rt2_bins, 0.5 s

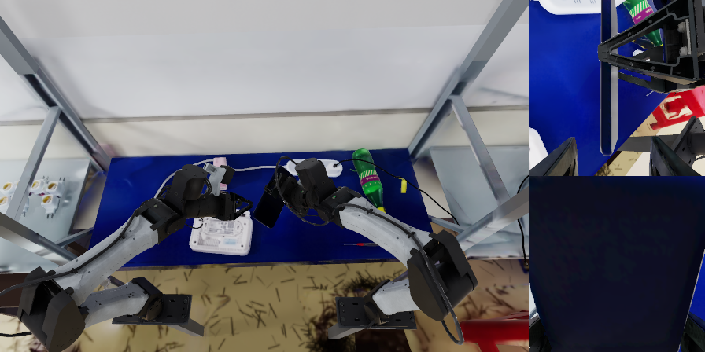R 292 -39 150, 41 61 -68, -18 -68 -71, 81. L 238 55 203, 33 -76 -56, -44 -65 62, 45. Camera -132 -18 972, 51 2 -86, 2 -100 -1

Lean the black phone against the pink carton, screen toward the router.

0 128 128 127 128 127 127 151 128 128 128 128 128 128 138
